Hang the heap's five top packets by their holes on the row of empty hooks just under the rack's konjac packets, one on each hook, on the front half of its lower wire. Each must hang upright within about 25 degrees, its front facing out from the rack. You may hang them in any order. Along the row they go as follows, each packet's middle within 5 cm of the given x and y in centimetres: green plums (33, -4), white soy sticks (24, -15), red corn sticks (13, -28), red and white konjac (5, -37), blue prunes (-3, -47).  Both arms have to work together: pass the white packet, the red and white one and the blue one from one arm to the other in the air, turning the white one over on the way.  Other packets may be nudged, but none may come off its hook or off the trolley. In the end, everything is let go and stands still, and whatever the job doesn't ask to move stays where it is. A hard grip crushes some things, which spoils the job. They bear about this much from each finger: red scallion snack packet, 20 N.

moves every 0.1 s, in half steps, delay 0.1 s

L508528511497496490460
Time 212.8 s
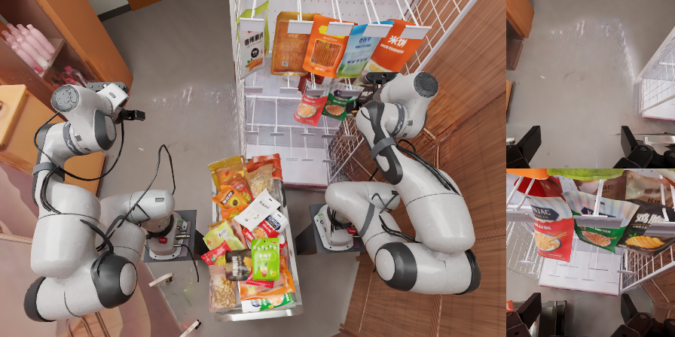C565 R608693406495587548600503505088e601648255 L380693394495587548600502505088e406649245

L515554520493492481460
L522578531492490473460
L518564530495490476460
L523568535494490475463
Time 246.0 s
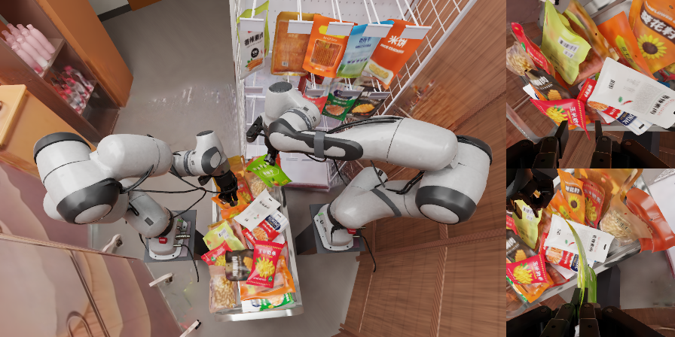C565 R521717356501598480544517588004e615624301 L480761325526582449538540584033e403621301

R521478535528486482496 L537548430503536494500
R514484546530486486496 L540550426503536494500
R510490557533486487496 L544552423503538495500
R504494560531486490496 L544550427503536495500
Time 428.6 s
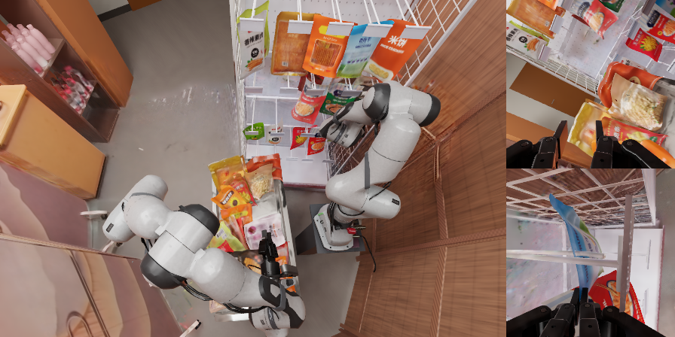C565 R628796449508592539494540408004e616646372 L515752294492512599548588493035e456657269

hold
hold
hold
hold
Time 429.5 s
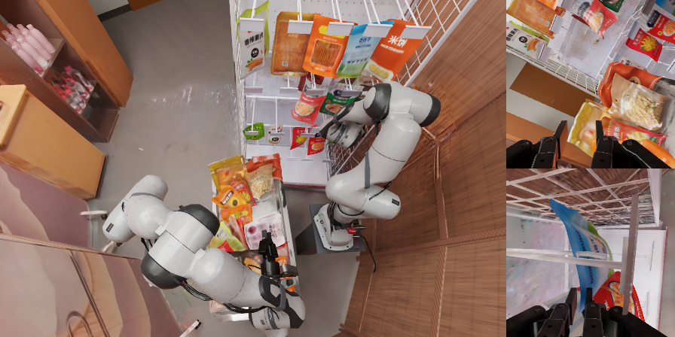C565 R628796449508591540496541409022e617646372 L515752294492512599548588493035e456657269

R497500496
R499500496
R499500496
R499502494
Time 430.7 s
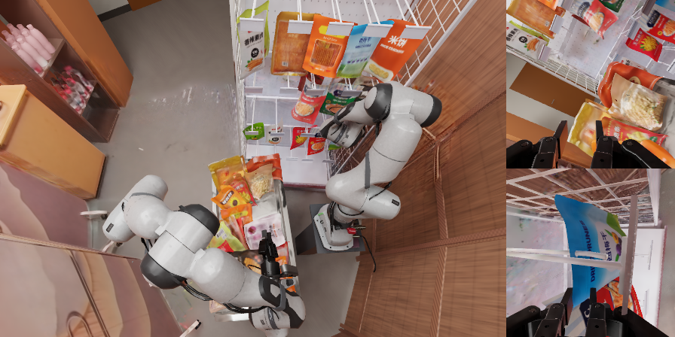C565 R628795449507592540496540408022e617645370 L515752294492512599548588493035e456657269

R495448450
R493456422
R493464406
R492466398504504497500
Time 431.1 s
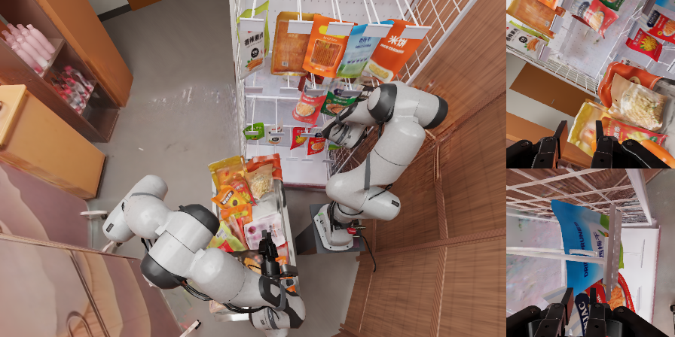C565 R628792443506592538496539408022e617641366 L515752294492512599548588493035e456657269

R494468400506506497500
R494474426506506497500
R493476434506516497500
R494480442506524499500
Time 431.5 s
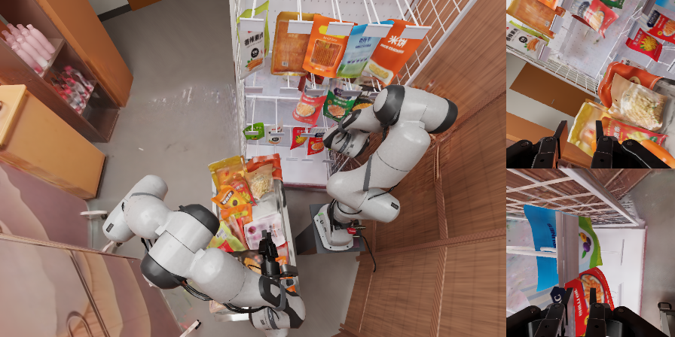C565 R627790430507592538495538408022e618637360 L515752294492512599548588493035e456657269

R495484446506528499500
R496486458506522497500
R497488464506522497500
R500488470506522497500
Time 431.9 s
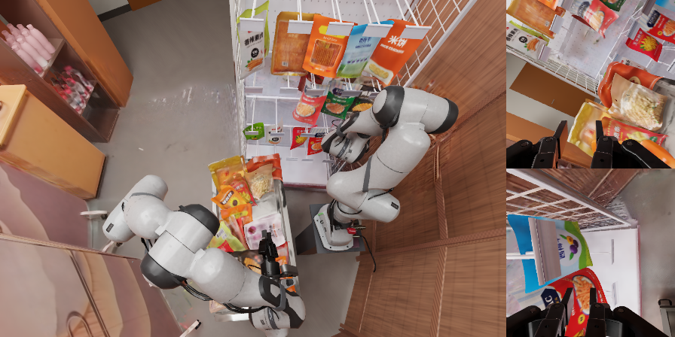C565 R627789422510592537486538409022e616635359 L515752294492512599548588493035e456657269

R500488472506522497500
R500488474504520497500
R499488476503518495500
R501486478505518495500
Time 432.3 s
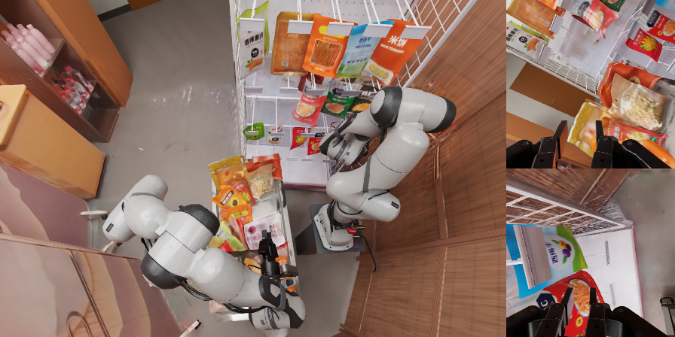C565 R626789418513593536479538410022e614635359 L515752294492512599548588493035e456657269

R499486478505518495500
R502488482506516497500
R502488486506512497500
R503488492506508497500
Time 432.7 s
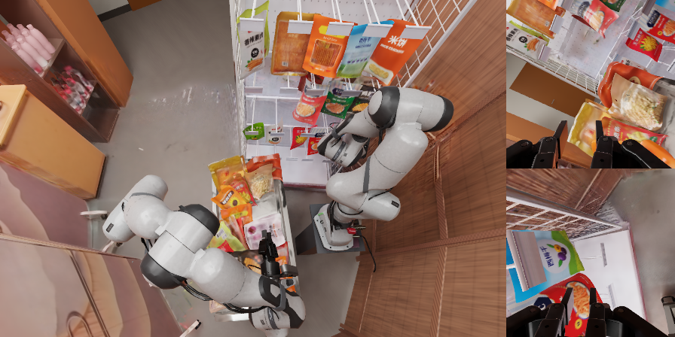C565 R626789416515593535474538411022e613635359 L515752294492512599548588493035e456657269

R503488495505506495500
R504488497505506495500
R504488497505506495500
R501490496504504497500
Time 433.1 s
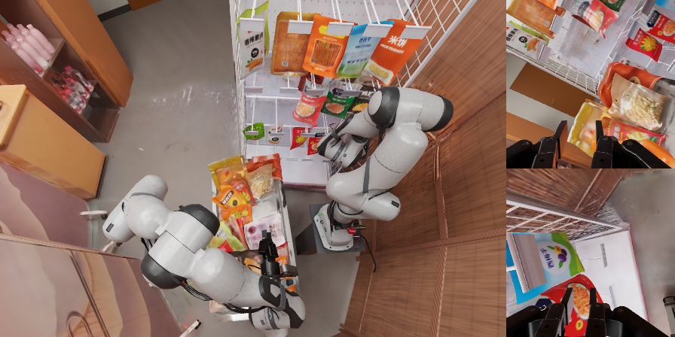C565 R627789415516592536472539412022e612635359 L515752294492512599548588493035e456657269

R499494496
R500496498
hold
hold
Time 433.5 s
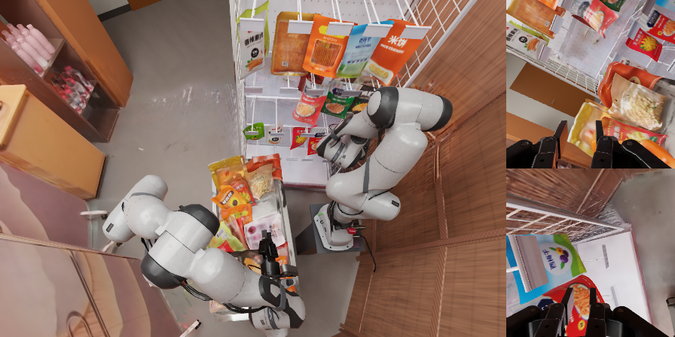C565 R626788415517591537472540413022e612634359 L515752294492512599548588493035e456657269

hold
hold
hold
hold
